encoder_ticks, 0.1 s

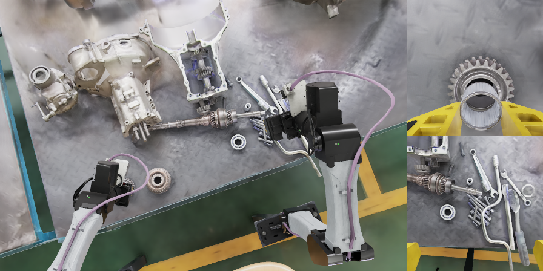R joints -12 78 98 -82 -7 -12, 283 -349 317, 48 2 -88, 4 -100 0, 94. L joints -28 92 56 -40 0 0, 280 163 62, 20 -11 -97, -47 -88 0, 31. Camera 130 -64 1187, 20 -7 -98, -33 -94 0
1914,2934,3162,1112,1974,1910,94,1729,3096,2681,1589,2051,2048,31

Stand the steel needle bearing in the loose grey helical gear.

1914,2934,3162,1112,1974,1910,94,1728,3099,2678,1594,2052,2047,20
